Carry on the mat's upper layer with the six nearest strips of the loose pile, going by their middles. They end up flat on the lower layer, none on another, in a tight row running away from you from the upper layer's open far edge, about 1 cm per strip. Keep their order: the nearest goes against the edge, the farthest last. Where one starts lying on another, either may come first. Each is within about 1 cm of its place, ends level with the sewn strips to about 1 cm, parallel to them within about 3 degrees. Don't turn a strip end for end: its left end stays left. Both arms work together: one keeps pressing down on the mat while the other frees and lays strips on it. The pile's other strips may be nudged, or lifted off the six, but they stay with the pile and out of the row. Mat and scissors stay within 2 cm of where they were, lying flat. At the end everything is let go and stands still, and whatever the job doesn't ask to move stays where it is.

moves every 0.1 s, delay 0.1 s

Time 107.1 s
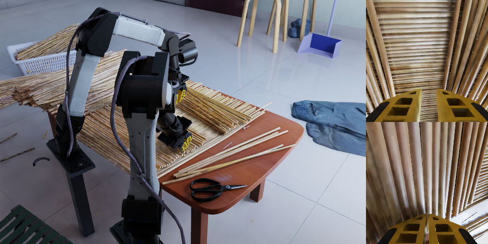C532 R502656470537587534564450558000 L496650528516598511574481564014

R491511496497498504500 L509509509505505495500
R491511496497498504500 L502514505503504498500
R491511496497498504500 L501512504502503499500
R491511496497498504500 L502509504503503498500
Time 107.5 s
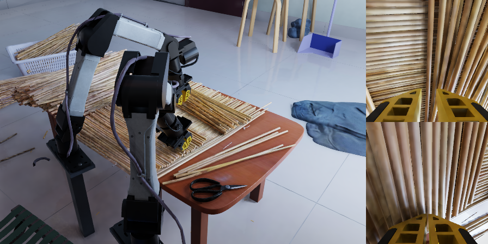C532 R502656470537587534564450558000 L500652531523596516574472561014

R491511496497498504500 L502509504503503498500
R491511496497498504500 L500510502502503499500
R491511496497498504500 L500508502502503499500
R491511496497498504500 L500507502501503500500
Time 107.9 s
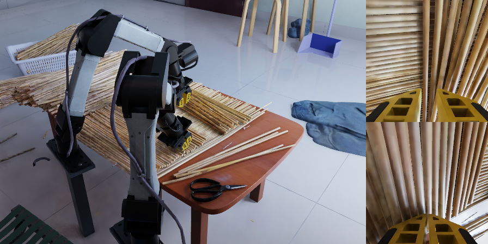C532 R502656470537587534564450558000 L501655532526595519573468560014

R491511496497498504500 L499504501
R491511496497498504500 L499503501
R491511496497498504500 L499503501
R491511496497498504500 L499503501
R491511496497498504500 L499502501
R491511496497498504500 L499503501
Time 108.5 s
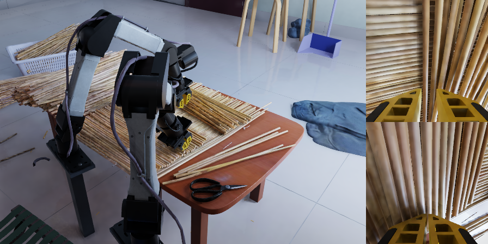C532 R502656470537587534564450558000 L501656532527594520574467559014

R491511496497498504500 L499503501
R491511496497498504500 L499503501
R491511496497498504500 L499502501
R491511496497498504500 L499503501
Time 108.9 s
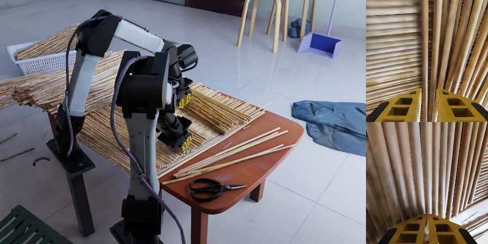C532 R502656470537587534564450558000 L501656532527594520574467558014

R491511496497498504500 L499502501
R491511496497498504500 L499502501
R491511496497498504500 L499502500
R491511496497498504500
R491511496497498504500 L497506499
R491511496497498504500 L496509497
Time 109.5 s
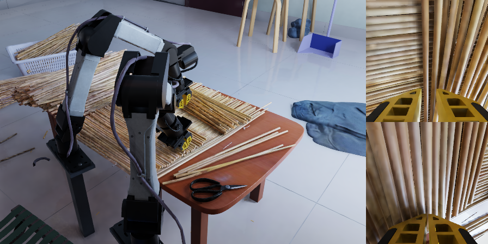C532 R502656470537587534564450558000 L501656532527594519575467558014

R491511496497498504500 L495508497499501501500
R491511496497498504500 L497506498
R491511496497498504500 L500505500501501499500
R491511496497498504500 L500506501
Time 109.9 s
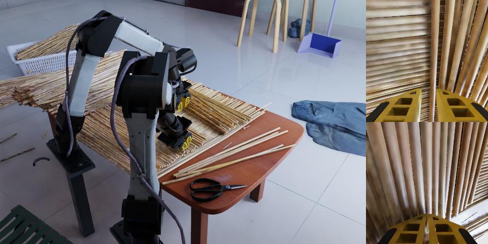C532 R502656470537587534564450558000 L500659531526595519575467558014

R491511496497498504500 L500504500
R491511496497498504500 L501502501501501499500
R491511496497498504500 L501502502
R491511496497498504500 L500502501
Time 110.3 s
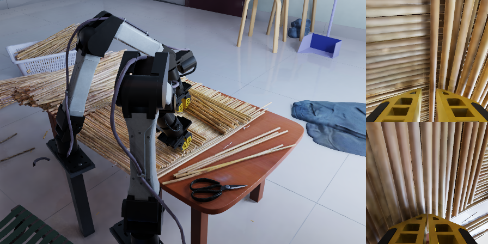C532 R502656470537587534564450558000 L500660531528594520574466558014

R491511496497498504500 L500503501501501499500
R491511496497498504500 L500505501
R491511496497498504500 L499504500
R491511496497498504500
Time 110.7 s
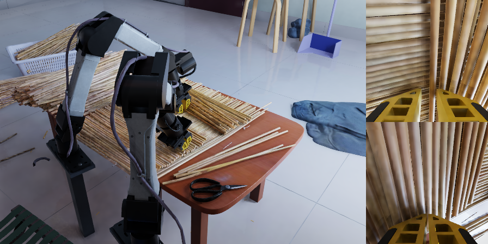C532 R502656470537587534564450558000 L501661532529593521574464557014

R491511496497498504500
R491511496497498504500
R491511496497498504500
R491511496497498504500
R491511496497498504500
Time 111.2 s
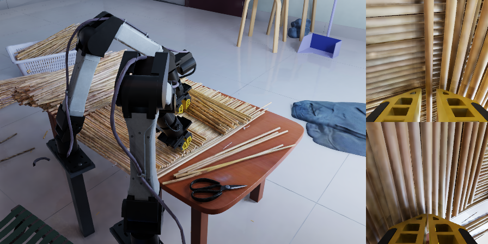C532 R502656470537587534564450558000 L501661532529593521574464557014

R491511496497498504500
R491511496497498504500
R491511496497498504500
R491511496497498504500
R491511496497498504500
R491511496497498504500
R491511496497498504500 L499501500500500500495
R491511496497498504500 L499502499500500500495
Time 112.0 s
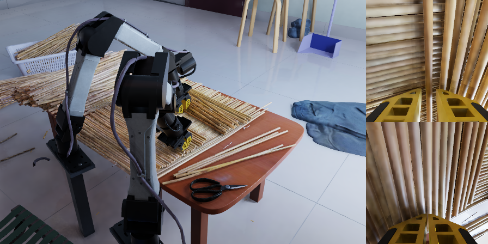C532 R502656470537587534564450558000 L501661532529593521574464556012

R491511496497498504500 L499502499500500500495
R491511496497498504500 L499502499500500500495
R491511496497498504500 L499501499500499500495
R491511496497498504500 L498502499
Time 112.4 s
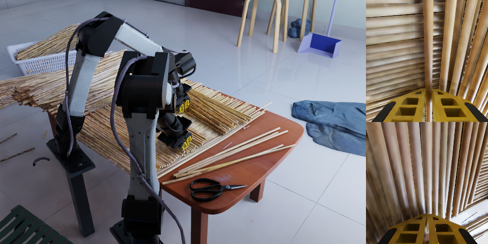C532 R502656470537587534564450558000 L501661532529593521574464556005

R491511496497498504500 L500491500499499501500
R491511496497498504500 L502481501498499502500
R491511496497498504500 L496470498495498506507
R491511496497498504500 L494461497493497507500
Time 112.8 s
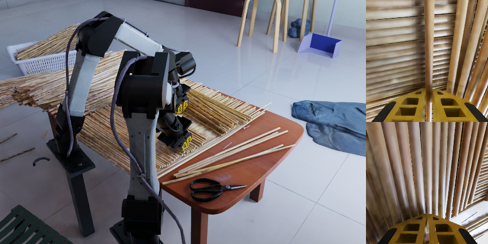C532 R502656470537587534564450558000 L498661530524596517576471558005

R491511496497498504500 L492463495493496506500
R491511496497498504500 L489470493492495506500
R491511496497498504500 L494479496494495502500
R491511496497498504500 L496488497496495500500
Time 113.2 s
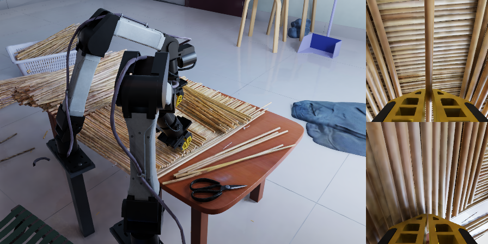C532 R502656470537587534564450558000 L492654525509599507579488560005

R491511496497498504500 L495495497496495500500
R491511496497498504500 L491498494495495502500
R491511496497498504500 L490500494495495502500
R491511496497498504500 L490502494495495502500
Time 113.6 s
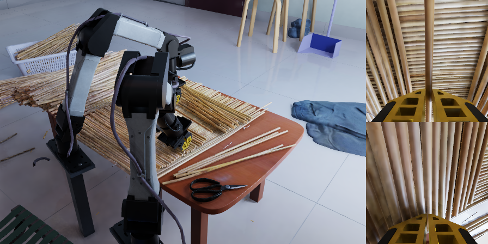C532 R502656470537587534564450558000 L489654524506600504578493562005

R491511496497498504500 L492502495496495502500
R491511496497498504500 L495503496497495500500
R491511496497498504500 L496504497497495499500
R491511496497498504500 L496506497497495499500
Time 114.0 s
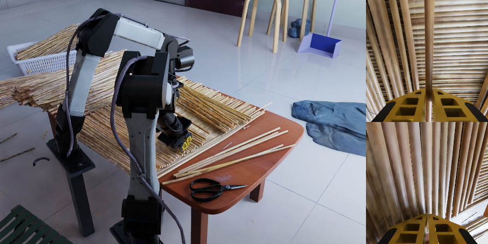C532 R502656470537587534564450558000 L487656522503600501578497563005

R491511496497498504500 L499503500498495498500
R491511496497498504500 L500503500499496498500
R491511496497498504500 L500504500499496498500
R491511496497498504500 L500503499499496498500
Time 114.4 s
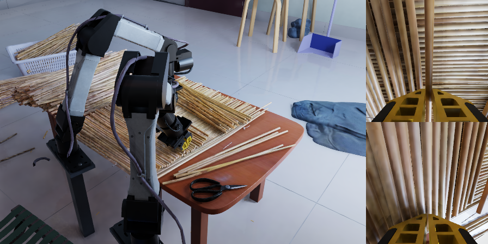C532 R502656470537587534564450558000 L486658522503600501577498563005

R491511496497498504500 L500500499499496499500
R491511496497498504500 L501498500499496499500
R491511496497498504500 L501497500499496498500
R491511496497498504500 L501497500499497498500
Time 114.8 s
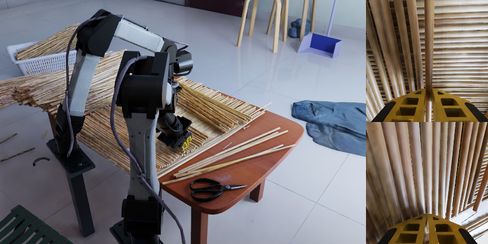C532 R502656470537587534564450558000 L485659522502600501577498564005

R491511496497498504500 L501497500499497499500
R491511496497498504500 L501497500499497498500
R491511496497498504500 L501497501499497498500
R491511496497498504500 L501497500499497498500
R492511496497498504500 L501497500499497498500
R491511496497498504500 L501497500499497498500
R491511496497498504500 L502497500499497498500
R491511496497498504500 L502497501499497498500
R491511496497498504500 L502497501499497498500
R491511496497498504500 L501497501499497499500
R491511496497498504500 L501499500499496499500
R491511496497498504500 L500501499499496499500
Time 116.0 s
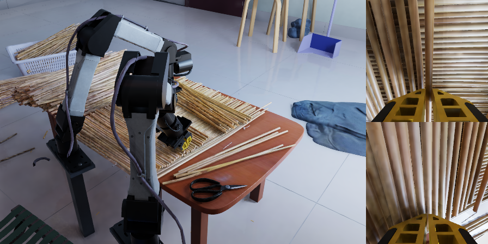C532 R502656470537587534564450558000 L485659522503600500577498564005

R491511496497498504500 L499503499499496499500
R491511496497498504500 L499504499499496499500
R491511496497498504500 L500503499499497499500
R491511496497498504500 L501502500500497499500
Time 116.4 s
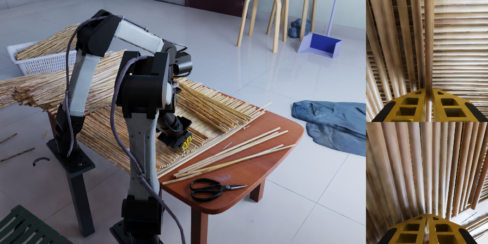C532 R502656470537587534564450558000 L485660521503600500576498565005

R491511496497498504500 L500501500500497499500
R491511496497498504500
R491511496497498504500
R491511496497498504500
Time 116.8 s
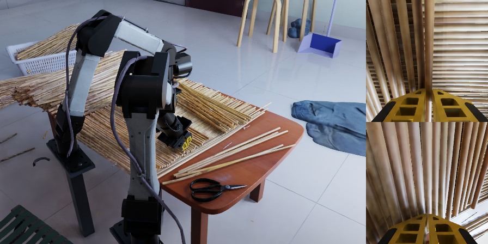C532 R502656470537587534564450558000 L485661521503600500575497566005

R491511496497498504500
R491511496497498504500
R491511496497498504500
R491511496497498504500
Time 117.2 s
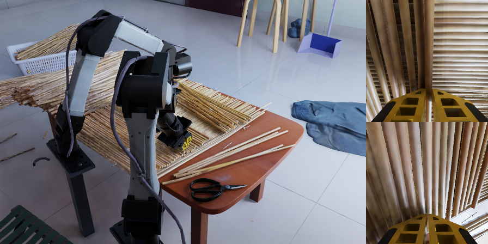C532 R502656470537587534564450558000 L485661521503600500574498567005

R491511496497498504500
R492511496497498504500
R491511496497498504500
R491511496497498504500
R491511496497498504500
R491511496497498504500 L501499500500500499514
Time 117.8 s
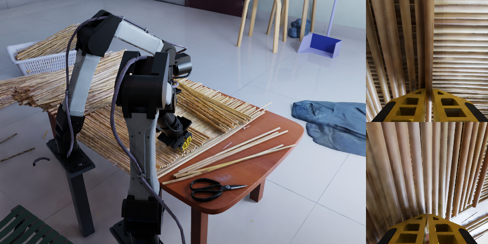C532 R502656470537587534564450558000 L485661521503600500574498567005

R491511496497498504500 L501499500500500499508
R491511496497498504500
R492511496497498504500
R491511496497498504500 L503488503
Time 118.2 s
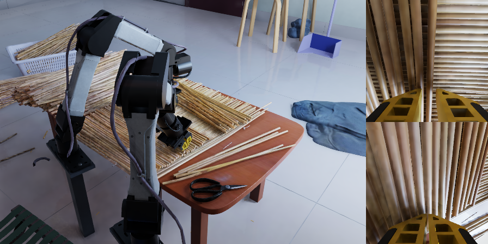C532 R502656470537587534564450558000 L485661521503600500574497567013

R491511496497498504500 L506477506
R491511496497498504500 L501464514500501499500
R491511496497498504500 L498455522500501498500
R491511496497498504500 L488456528500502499500
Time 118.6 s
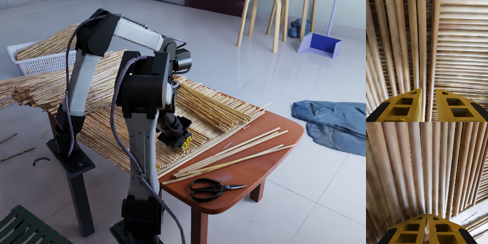C532 R502656470537587534564450558000 L483656522501600497573501569013

R491511496497498504500 L484458532500504498500
R491511496497498504500 L481464533501506498500
R491511496497498504500 L480469532502507498500
R491511496497498504500 L486477524502507498500
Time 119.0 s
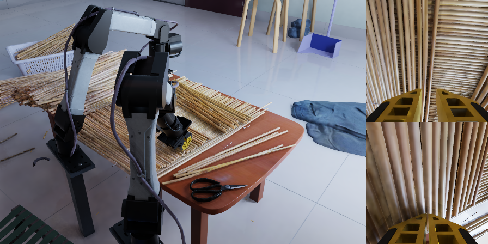C532 R502656470537587534564450558000 L475645532499600494571505570013

R491511496497498504500 L486481521502507498500
R491511496497498504500 L487483520502506498500
R491511496497498504500 L486484520503505498500
R491511496497498504500 L489485518503505498500
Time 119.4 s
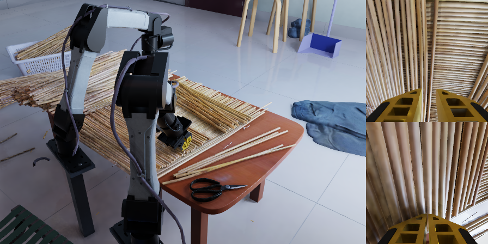C532 R502656470537587534564450558000 L469642538499600494572505569013

R491511496497498504500 L493486513503506499500
R492511496497498504500 L495487511503505499500
R491511496497498504500 L495488511503505499500
R491511496497498504500 L494489511503504500500
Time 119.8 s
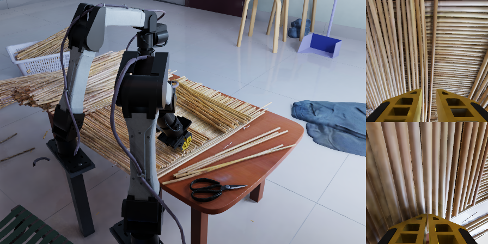C532 R502656470537587534564450558000 L465641541500600493573505568013

R491511496497498504500 L494489511503504500500
R491511496497498504500 L495490511503504500500
R491511496497498504500 L494490511503504500500
R491511496497498504500 L496491510503503500500
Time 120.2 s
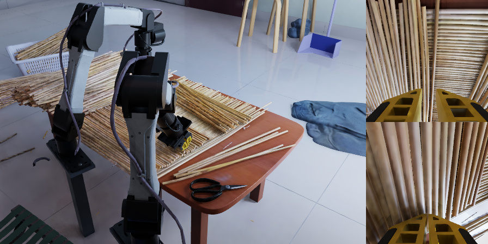C532 R502656470537587534564450558000 L463640542500600493573505568013

R491511496497498504500 L498491508503503500500
R491511496497498504500 L500491507503503500500
R491511496497498504500 L501491506503503500500
R491511496497498504500 L501491506503503500500
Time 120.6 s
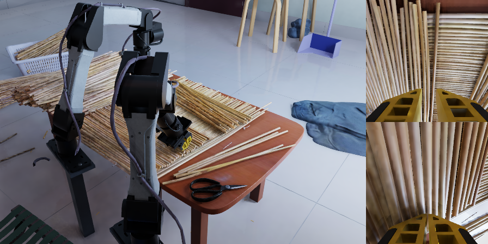C532 R502656470537587534564450558000 L462640543500600493574505568013

R491511496497498504500 L501491506503503500500
R491511496497498504500 L501491506503503500500
R491511496497498504500 L501491507503503500500
R491511496497498504500 L501492507503503500500
R491511496497498504500 L500495506503503500500
R491511496497498504500 L500496504502502500500
R491511496497498504500 L500496504
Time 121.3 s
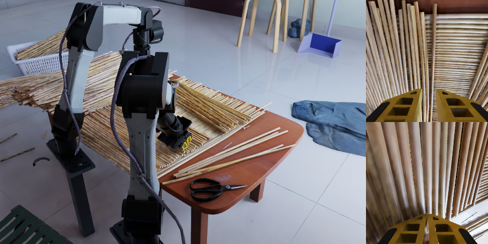C532 R502656470537587534564450558000 L462638543500600494574504567013

R491511496497498504500 L500496504
R491511496497498504500 L500496504
R491511496497498504500 L500496504
R491511496497498504500 L500496504
R491511496497498504500 L500497503
R491511496497498504500 L500498502
R491511496497498504500 L500498501
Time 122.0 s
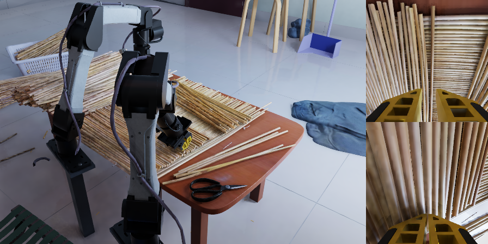C532 R502656470537587534564450558000 L462638544500600495575503566013

R491511496497498504500 L500498501
R491511496497498504500 L500498501
R491511496497498504500 L500498501
R491511496497498504500 L500498501
R491511496497498504500
R491511496497498504500
R491511496497498504500
R491511496497498504500
R491511496497498504500 L499506501503500498513
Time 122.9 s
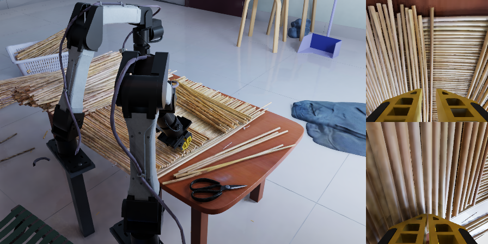C532 R502656470537587534564450558000 L462638544500600495575503566013

R491511496497498504500 L498513502506499495513
R491511496497498504500 L494526498508499491507
R491511496497498504500 L489534492507498491500
R491511496497498504500 L489530487502499494500
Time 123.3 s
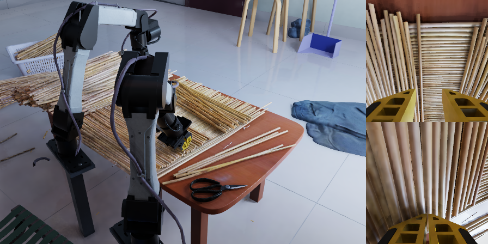C532 R502656470537587534564450558000 L462641548508599508574489566026

R491511496497498504500 L492528484500500495500
R491511496497498504500 L496526487500500495500
R491511496497498504500 L496525486500501495500
R491511496497498504500 L496520487498501497500
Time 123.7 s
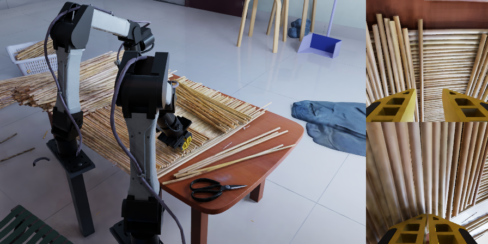C532 R502656470537587534564450558000 L460648547514598515572480566026

R491511496497498504500 L496518487497501497500
R491511496497498504500 L498516489498501497500
R491511496497498504500 L498517489498500497500
R491511496497498504500 L498517488498500498500
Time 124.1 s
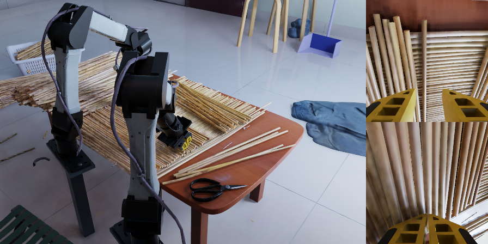C532 R502656470537587534564450558000 L459652547516597517572477565026

R491511496497498504500 L498517488497500498500
R491511496497498504500 L498516488497500498500
R491511496497498504500 L498513489497501498500
R491511496497498504500 L498511489497501499500
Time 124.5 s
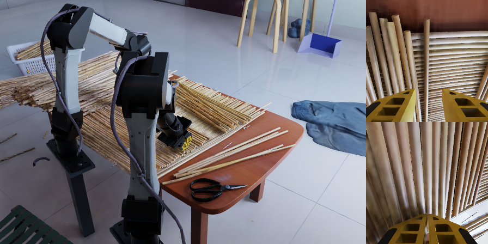C532 R502656470537587534564450558000 L459654546518597518572475565026

R491511496497498504500 L498509490497500499500
R491511496497498504500 L499508490497500499500
R491511496497498504500 L499508490497501499500
R491511496497498504500 L499508490497501499500
R491511496497498504500 L499508489497500499500
R491511496497498504500 L499508489497500499500
R491511496497498504500 L499508490497500499500
R491511496497498504500 L499508490497501499500
R491511496497498504500 L500508490497501499500
R491511496497498504500 L500508490497501499500
R491511496497498504500 L499508490497500499500
R491511496497498504500 L499508490497500499500
R491511496497498504500 L495508491496501499474
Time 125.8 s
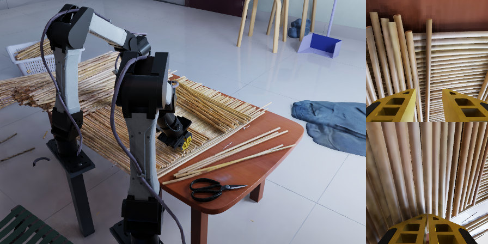C532 R502656470537587534564450558000 L459655546518597518572475565026

R491511496497498504500 L490507493496501499474
R491511496497498504500 L483507495495501500493
R491511496497498504500 L481507494495501501500
R491511496497498504500 L485506493495502501500
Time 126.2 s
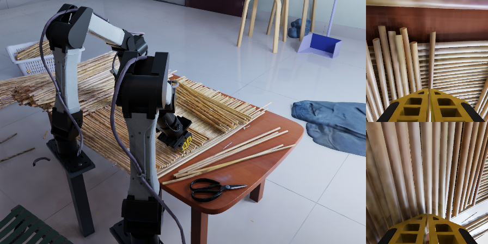C532 R502656470537587534564450558000 L455655548517597517571476566000

R491511496497498504500 L488506493496502500500
R491511496497498504500 L490505494496502500500
R491511496497498504500 L490505494496502499500
R491511496497498504500 L495505493497502499500
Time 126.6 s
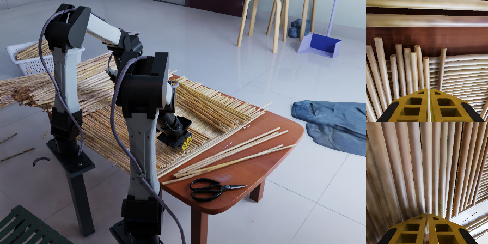C532 R502656470537587534564450558000 L450655548515598516571478567000

R491511496497498504500 L496506494497502498500
R491511496497498504500 L496507493497501498500
R491511496497498504500 L495508493497501498500
R491511496497498504500 L497510492
